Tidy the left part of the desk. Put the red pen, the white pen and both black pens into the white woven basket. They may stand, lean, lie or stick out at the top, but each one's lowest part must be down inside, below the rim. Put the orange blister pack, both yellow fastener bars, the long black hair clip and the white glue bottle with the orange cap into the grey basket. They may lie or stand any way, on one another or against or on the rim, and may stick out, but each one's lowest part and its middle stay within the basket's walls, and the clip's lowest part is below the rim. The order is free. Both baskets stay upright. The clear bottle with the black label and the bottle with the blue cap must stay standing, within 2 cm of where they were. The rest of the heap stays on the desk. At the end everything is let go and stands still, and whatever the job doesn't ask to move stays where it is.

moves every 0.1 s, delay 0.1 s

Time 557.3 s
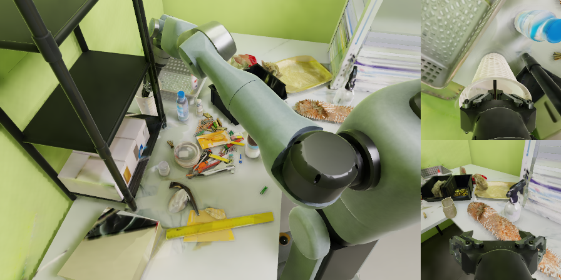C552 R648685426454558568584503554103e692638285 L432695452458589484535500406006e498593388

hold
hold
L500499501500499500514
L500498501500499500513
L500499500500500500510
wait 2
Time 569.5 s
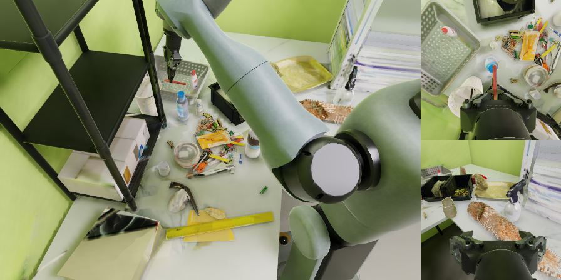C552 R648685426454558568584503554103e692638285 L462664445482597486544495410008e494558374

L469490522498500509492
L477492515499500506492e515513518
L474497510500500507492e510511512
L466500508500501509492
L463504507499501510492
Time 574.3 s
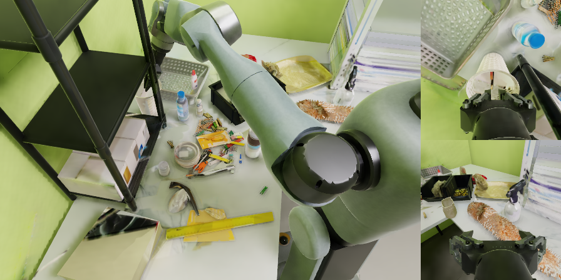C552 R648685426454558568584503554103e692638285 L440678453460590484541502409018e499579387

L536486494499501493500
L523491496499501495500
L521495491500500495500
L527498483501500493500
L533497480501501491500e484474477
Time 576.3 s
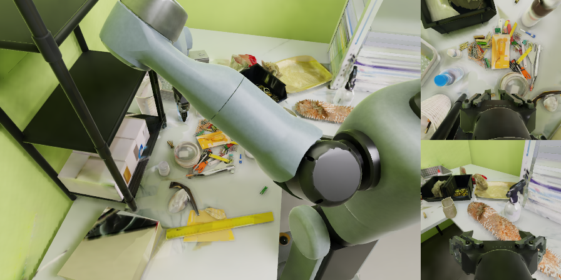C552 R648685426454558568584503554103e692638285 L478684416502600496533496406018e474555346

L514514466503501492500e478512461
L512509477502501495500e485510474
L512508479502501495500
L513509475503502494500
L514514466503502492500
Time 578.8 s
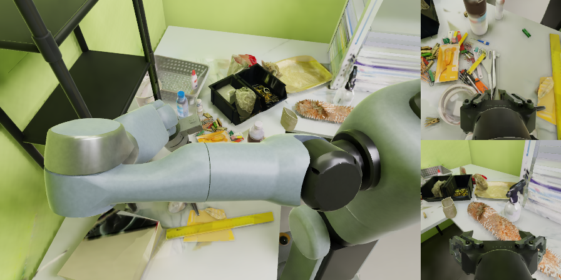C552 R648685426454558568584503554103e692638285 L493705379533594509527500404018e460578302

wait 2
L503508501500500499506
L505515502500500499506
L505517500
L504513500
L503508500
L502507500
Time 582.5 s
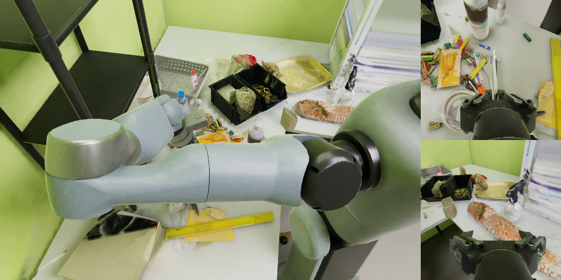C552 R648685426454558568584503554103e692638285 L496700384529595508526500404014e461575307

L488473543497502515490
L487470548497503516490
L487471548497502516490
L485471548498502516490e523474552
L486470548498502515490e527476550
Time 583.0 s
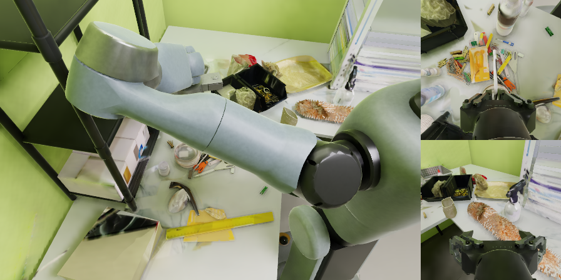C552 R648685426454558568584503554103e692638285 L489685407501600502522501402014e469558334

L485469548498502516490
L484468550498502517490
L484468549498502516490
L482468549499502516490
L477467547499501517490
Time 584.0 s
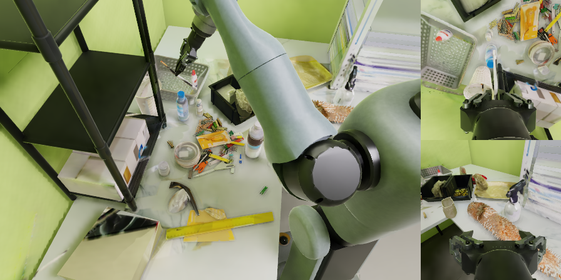C552 R648685426454558568584503554103e692638285 L466654448447585493517502401014e503547373

L466481513499496509490
L480488510499498505490
L478491507499497505490
L469490505498496506490
L464490506498495507490
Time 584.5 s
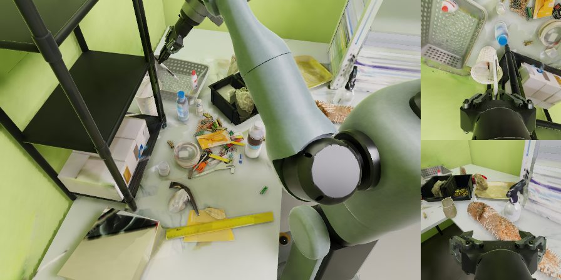C552 R648685426454558568584503554103e692638285 L452648451439578486523501403014e507552380

L476492505500496505490
L479504504500497504490
L473513503498497504490
L468518501497496505490
L477524501499497504490
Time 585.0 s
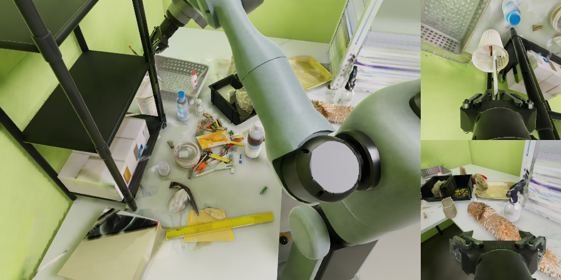C552 R648685426454558568584503554103e692638285 L438651452434572479529500404014e507563386

L487530502
L490534501500499501490
L493522500
L495522500
L495528501
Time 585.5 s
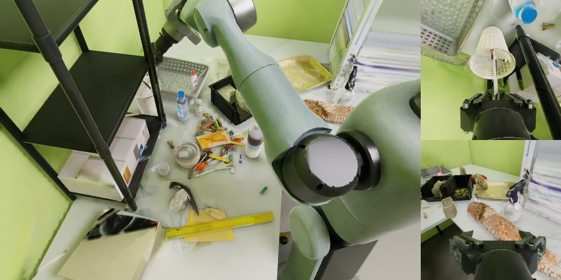C552 R648685426454558568584503554103e692638285 L433664453432570478531501405014e506575390

L497536498
L499526499
L498518501
L498516502
L499518500
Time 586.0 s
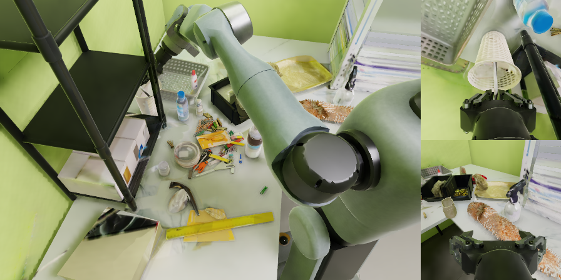C552 R648685426454558568584503554103e692638285 L432678452432570478531500405014e505584391

L500515500
L500511502
L500509502e497512500
L500507502e497510500
L500507500
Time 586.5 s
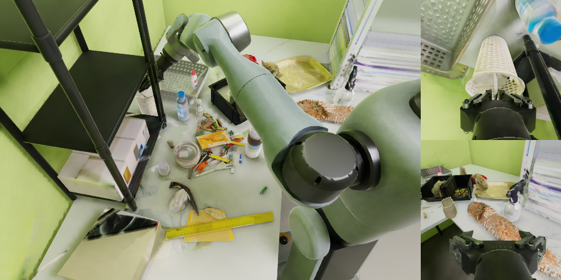C552 R648685426454558568584503554103e692638285 L432683452432570478531500405014e505588392

L499506500
L500506500
L500506501
L500503501
hold
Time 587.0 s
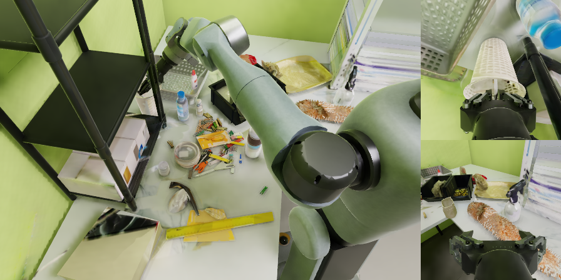C552 R648685426454558568584503554103e692638285 L431686451432570478531500405014e505591392

hold
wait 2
L500499501500500501514
L500499501500500501512
L500499501500500500510
hold
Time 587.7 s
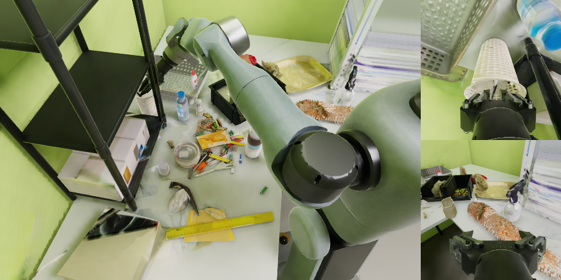C552 R648685426454558568584503554103e692638285 L431686452432570478531501405025e505591392

hold
hold
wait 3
L504488501
L507476502
L522463502500502497500
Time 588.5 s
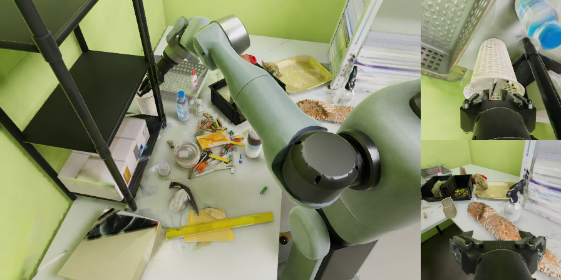C552 R648685426454558568584503554103e692638285 L433682452432570478531500405025e505586391

L536460500500504495500
L541473497499506493500
L538489492499506492500
L537497489498506491500
L525497493499504494500
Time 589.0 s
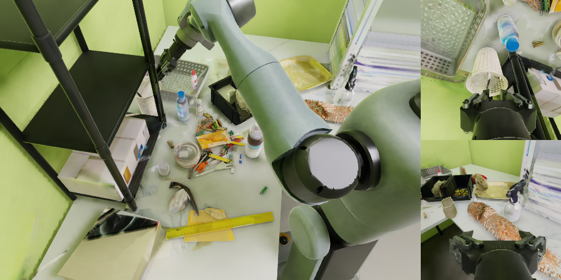C552 R648685426454558568584503554103e692638285 L450670450439577482523496403025e504567386

L525499492500505494500
L530503486499506492500
L535503483499507491500
L525502489500505494500
L523506485499505494500
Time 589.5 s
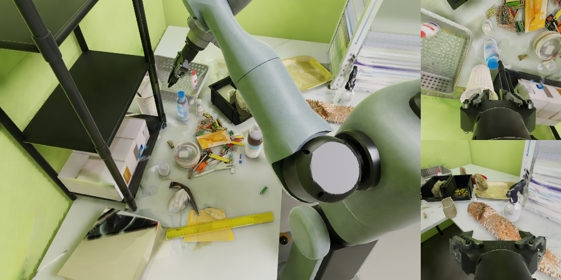C552 R648685426454558568584503554103e692638285 L464670445447584488513493401025e501557379

L526510480499506492500
L529511476499507491500
L521508483500505494500
L520510482500505494500
L521513478500506492500
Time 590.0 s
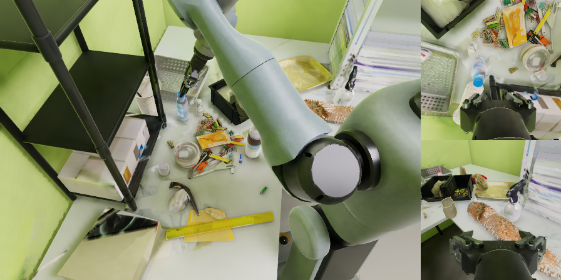C552 R648685426454558568584503554103e692638285 L475675437457590492502492400025e495553372

L524515473499506491500
L518510480499505494500
L518511481500505495500
L519514478501506493500
L521517472500506492500
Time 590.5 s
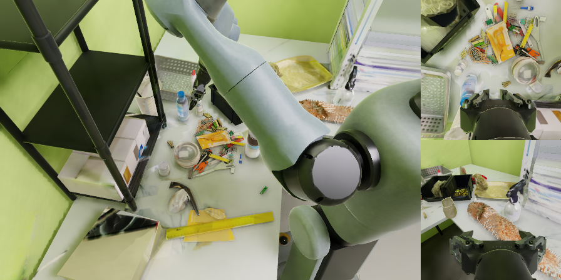C552 R648685426454558568584503554103e692638285 L484682426468595496492493401025e488552364

L516512480499505495500
L516512480499505495500
L518515478500506493500
L520518472500506492500
L515512480500505494500
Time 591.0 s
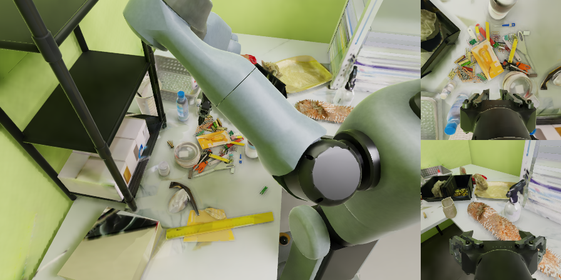C552 R648685426454558568584503554103e692638285 L494690413480598498481494402025e481554356

L516513481499505494500
L519516481500506493500
L521519476500506492500
L516514480500504494500e487511489
L514511484499504495500e489510491
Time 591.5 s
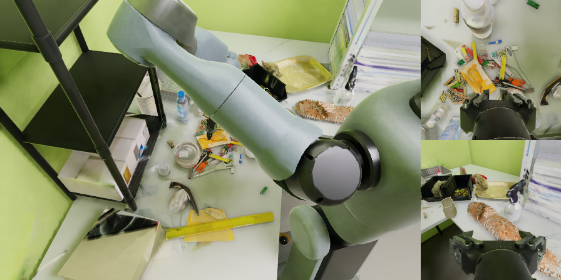C552 R648685426454558568584503554103e692638285 L501697405490600500472497404025e476557352

L514510487500504495500
L512510488500503496500
L510508489500503497500
L508507492500503497500
L506505493500502497500
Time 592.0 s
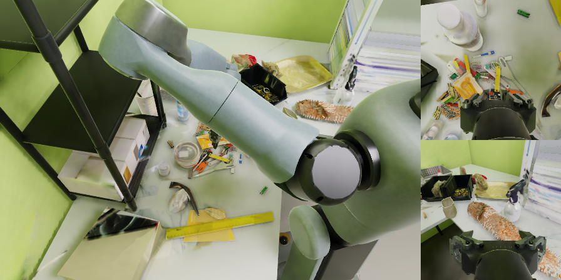C552 R648685426454558568584503554103e692638285 L507701400497600500467499406025e473560349

L504504494
L505504495500501499500
L505504495500501498500
L504504495
L504503495500501499500
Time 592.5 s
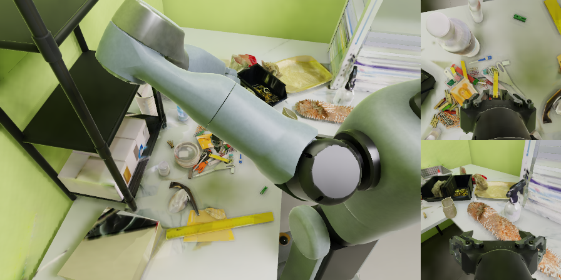C552 R648685426454558568584503554103e692638285 L508703398500600500465500406025e472561348

L503502497
hold
hold
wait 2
L501509499
L501516499
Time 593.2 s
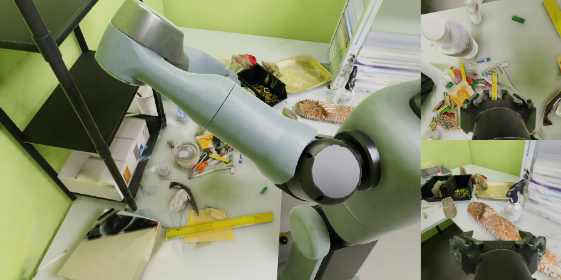C552 R648685426454558568584503554103e692638285 L510706397501600500464500407025e471563349

L500517498
L499513500
L499508501
L499506502
L499506502
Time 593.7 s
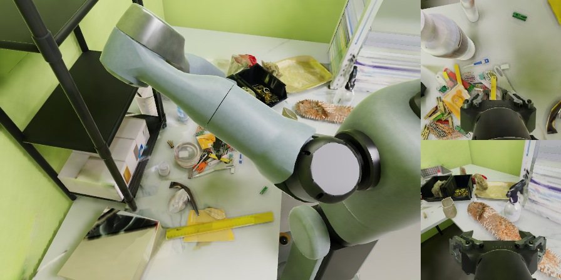C552 R648685426454558568584503554103e692638285 L510711396501600500465500407025e471566351

L499506502
L499506502
L499506502
L499506502
L499503502
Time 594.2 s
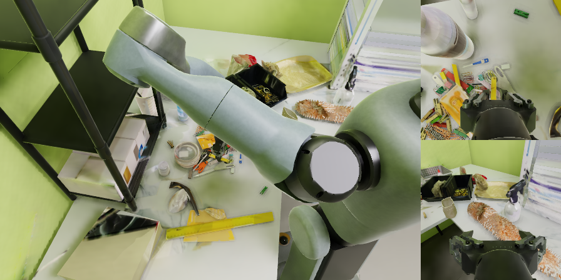C552 R648685426454558568584503554103e692638285 L510714396501600500465500407025e471568353

L500501502
L500500503
L500499502
L499499502
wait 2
L500500501500500500474
L500501501500500500474
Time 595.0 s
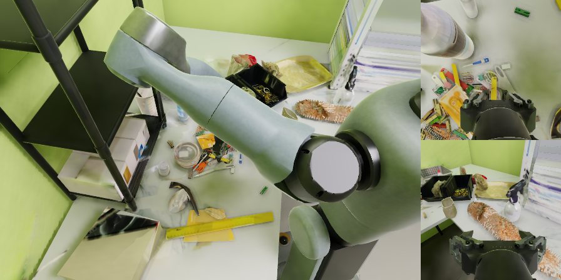C552 R648685426454558568584503554103e692638285 L509715396500600500465500407014e471568354

L500501501500500500484
L500501500500500500489
L500500499500500500489
L500500499500500500489
L500494499
L501488499
L501472500
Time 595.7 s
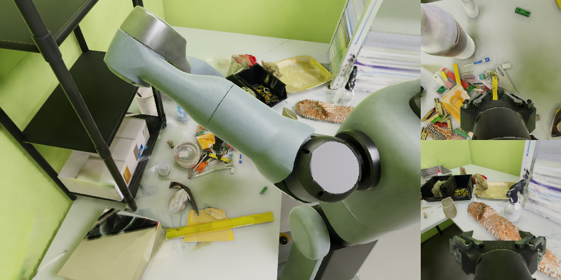C552 R648685426454558568584503554103e692638285 L509713397500600500464500407011e471567352

L500460499
L501472501
L501491500
L501500497
L500501498
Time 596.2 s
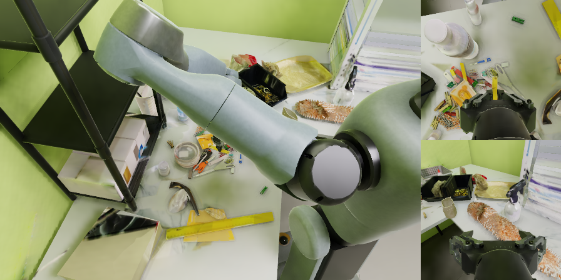C552 R648685426454558568584503554103e692638285 L509702397500600501464501407011e471561347

L501501498
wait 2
L497495508501499500490
L494489518503499501490
L490483530505498503490
L490481533505498503490
L489480534506499503490
